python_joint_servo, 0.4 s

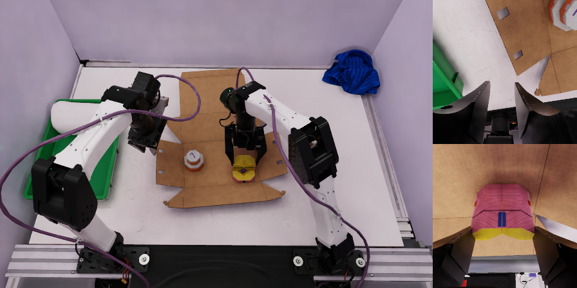R joints 34 129 111 -79 -4 31, 299 -72 61, -13 -1 -99, 4 -100 0, 71. L joints -19 92 82 -67 -1 -3, 288 213 147, 24 -6 -97, -27 -96 0, 31. Camera -178 9 943, 52 1 -85, 1 -100 0
right.servo_j([0.597, 2.249, 1.935, -1.379, -0.061, 0.547])
right.gripper.move(0.071)
left.servo_j([-0.334, 1.604, 1.434, -1.163, -0.016, -0.049])
left.gripper.move(0.031)

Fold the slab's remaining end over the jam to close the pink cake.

right.servo_j([0.709, 1.912, 1.484, -0.901, 0.200, 0.652])
right.gripper.move(0.031)
left.gripper.move(0.032)
